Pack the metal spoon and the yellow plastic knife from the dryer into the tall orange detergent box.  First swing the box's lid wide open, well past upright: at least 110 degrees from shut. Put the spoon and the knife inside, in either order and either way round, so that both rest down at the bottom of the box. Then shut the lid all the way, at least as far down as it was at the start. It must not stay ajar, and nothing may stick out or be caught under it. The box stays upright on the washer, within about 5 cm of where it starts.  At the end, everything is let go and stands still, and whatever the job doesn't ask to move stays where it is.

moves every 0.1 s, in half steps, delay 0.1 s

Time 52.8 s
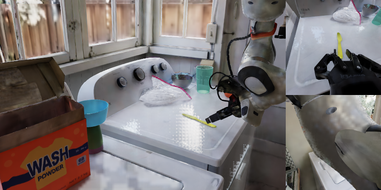C520 R571610473450564558576501565043e575469381

R495532509
R496534507
R496536507
R496538507
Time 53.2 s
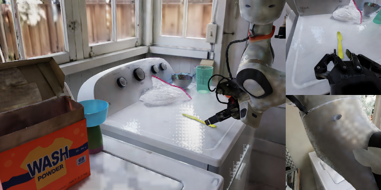C520 R571612473450565558576500565043e574471382

R496538507
R498538508
R498532508
R499526506
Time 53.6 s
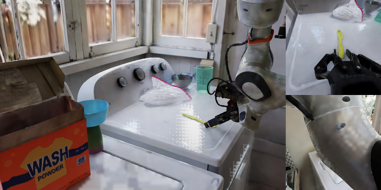C520 R570614474450564558576500565043e574472383

R500526504
R501526503
R501526503
R501526503
R500500500500500500500
R500500500
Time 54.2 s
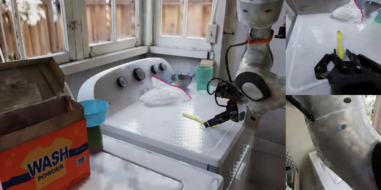C520 R570614474450564558576500565043e574472383

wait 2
R500504500500500500460
R500506500500500500460
R500506500500500500460
R501508498500500500469
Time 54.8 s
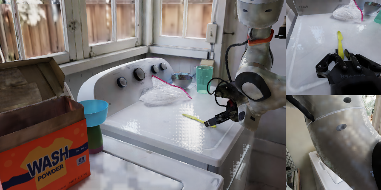C520 R570614474450563559576500565022e574472383

R502510497498500499478
R502510497498500499478
R502510497498500499478
R502508497
R502508497
R502508497
R502508497
R502508497
R502470497
R502432497
R491398491497496496490
R482368483497492496490
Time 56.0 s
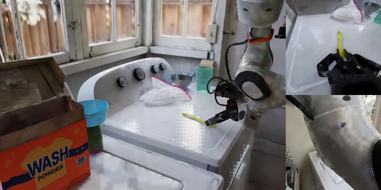C520 R570609475450564558575499566021e575468380

R467362473496480491490
R456372460495466488490
R447388452494458485490
R443400446494454485490
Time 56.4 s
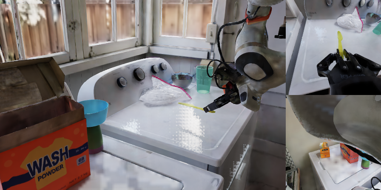C520 R565595473445567550564495577021e577461372

R442408445494454483490
R442412445495454481490
R442412445495454481490
R443412446495454481490
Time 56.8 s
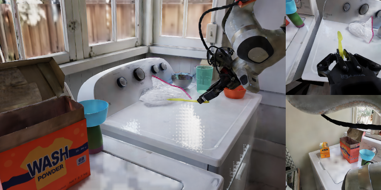C520 R555584466440573533541492591021e579454364

R443412446495454481490
R443412446496454482490
R442412445495454484490
R442412447495454484490
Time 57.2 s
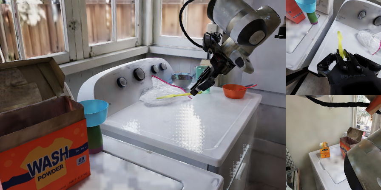C520 R545573459443581515511490599021e580449355

R443412450495454484490
R444414453495454484490
R443416455495454481490
R443420455495454481490
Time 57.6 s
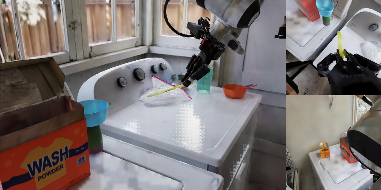C520 R537564453447585501488491599021e582447350

R442424456496454479490
R442426456496454479490
R441430458496454479490
R443430459497454477490
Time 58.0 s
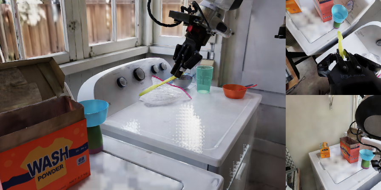C520 R528555446456589487461494592021e581446348

R443432459501454478490
R443434462504454480490
R442438461510454483490
R442440461515454485490
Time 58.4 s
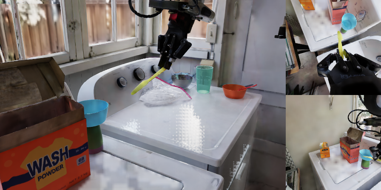C520 R516546439469593479437497577021e579446346

R443440459520452488490
R444440457522450489490
R445440455522450489490
R445440455523450492490
